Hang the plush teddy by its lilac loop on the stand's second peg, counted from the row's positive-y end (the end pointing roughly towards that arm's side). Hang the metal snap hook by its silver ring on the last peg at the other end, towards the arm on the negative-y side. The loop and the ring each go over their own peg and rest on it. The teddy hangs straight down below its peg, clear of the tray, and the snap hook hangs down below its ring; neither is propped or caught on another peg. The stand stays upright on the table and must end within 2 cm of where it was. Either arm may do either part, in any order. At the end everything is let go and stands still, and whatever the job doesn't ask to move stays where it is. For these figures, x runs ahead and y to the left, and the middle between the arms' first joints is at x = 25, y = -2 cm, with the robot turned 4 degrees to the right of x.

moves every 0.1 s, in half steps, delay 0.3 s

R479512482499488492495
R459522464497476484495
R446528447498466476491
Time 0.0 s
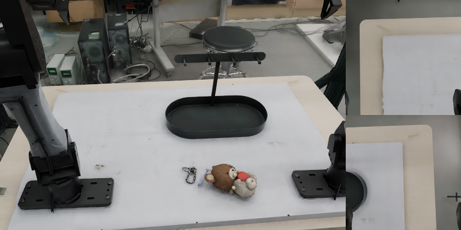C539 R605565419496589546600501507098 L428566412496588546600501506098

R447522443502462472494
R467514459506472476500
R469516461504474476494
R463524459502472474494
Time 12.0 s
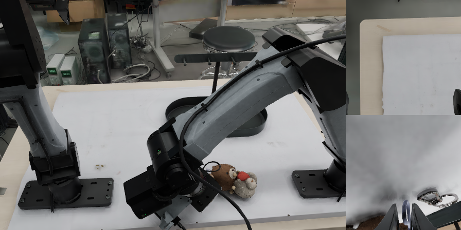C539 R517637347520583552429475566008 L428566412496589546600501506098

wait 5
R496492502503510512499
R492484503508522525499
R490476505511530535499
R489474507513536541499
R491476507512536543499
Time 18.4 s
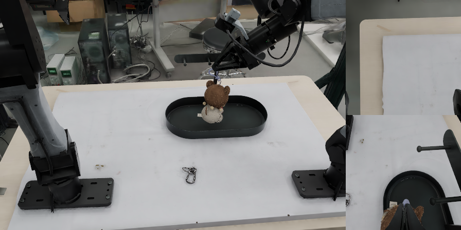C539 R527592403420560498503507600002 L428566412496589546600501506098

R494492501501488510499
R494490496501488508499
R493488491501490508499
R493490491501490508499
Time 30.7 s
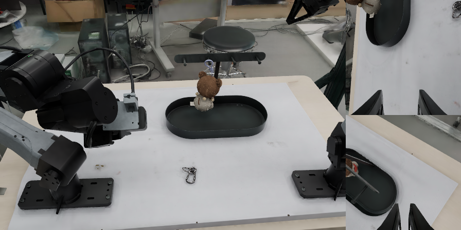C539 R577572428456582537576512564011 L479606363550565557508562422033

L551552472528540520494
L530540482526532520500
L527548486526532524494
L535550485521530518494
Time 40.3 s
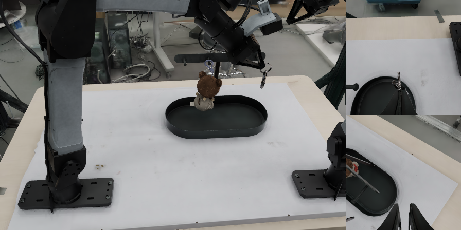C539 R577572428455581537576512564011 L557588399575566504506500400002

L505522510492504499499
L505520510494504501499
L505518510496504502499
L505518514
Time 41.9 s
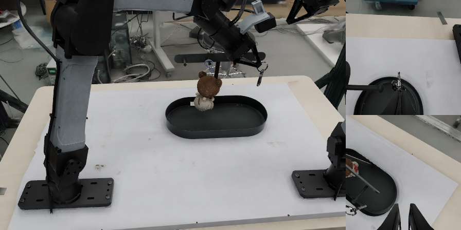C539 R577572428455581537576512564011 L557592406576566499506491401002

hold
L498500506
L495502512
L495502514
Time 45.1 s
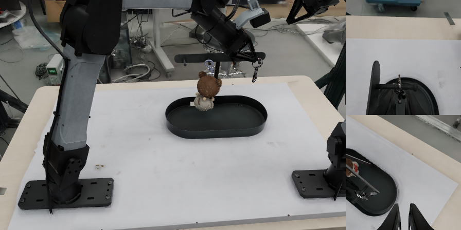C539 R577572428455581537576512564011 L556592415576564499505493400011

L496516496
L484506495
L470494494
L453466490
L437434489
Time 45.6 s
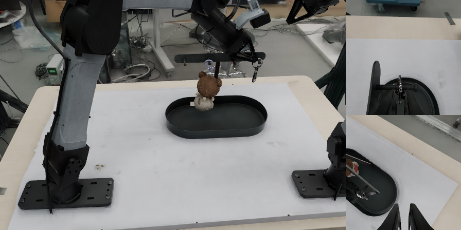C539 R577572428455581537576512564011 L556592415576565499505492400011

L431406484506498495529
L431394480509500491529
L444398473509502489519
L452410474509502491506
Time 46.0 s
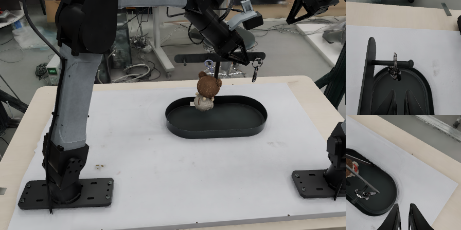C539 R577572428455581537576512564011 L549592413573569496506488401018

L469434481509502493500
L485450491509502493500
L492458495507500493500
L492458495507500493500
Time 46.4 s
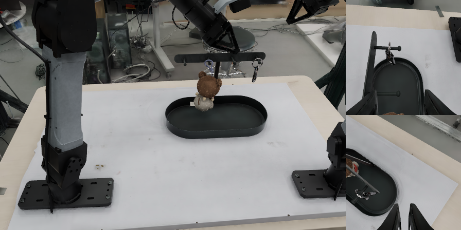C539 R577572428455581537576512564011 L541582410573568497506489401044

L492458495507500493500
L492458495507500493500
L494460498507500493500
L498466498507500493500
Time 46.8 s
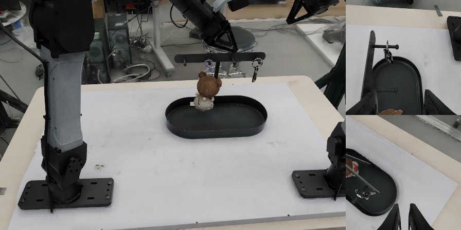C539 R577572428455581537576512564011 L540581410573568497506489401044

L500480500504500494500
L502492500
hold
L502500504
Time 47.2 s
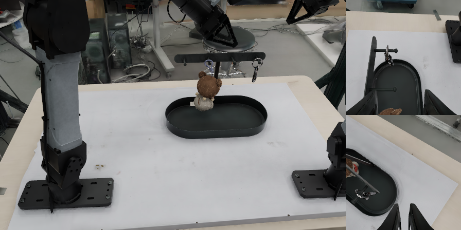C539 R577572428455581537576512564011 L539577409575566498505491401044

hold
hold
hold
hold
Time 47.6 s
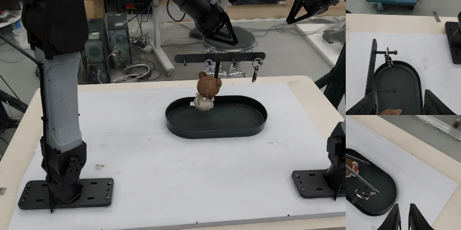C539 R577572428455581537576512564011 L539576409576565499505492400044

hold
hold
hold
hold
hold
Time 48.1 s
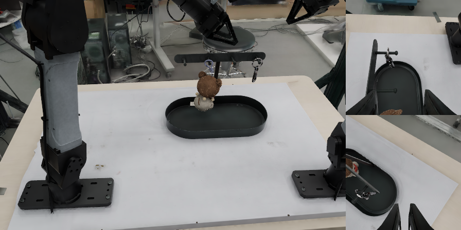C539 R577572428455581537576512564011 L539576409576565499505492400044

hold
hold
hold
hold
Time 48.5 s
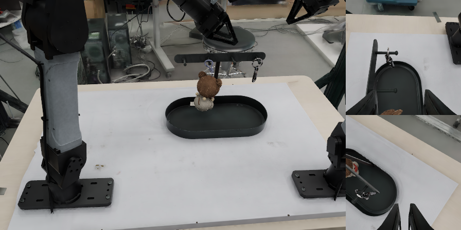C539 R577572428455581537576512564011 L539576409576565499505492400044

hold
hold
hold
hold
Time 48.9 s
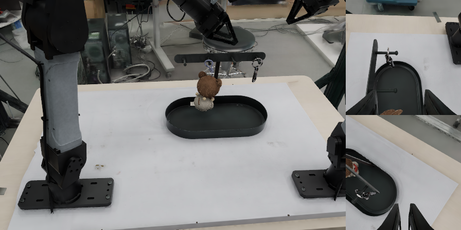C539 R577572428455581537576512564011 L539576409576565499505492400044

done
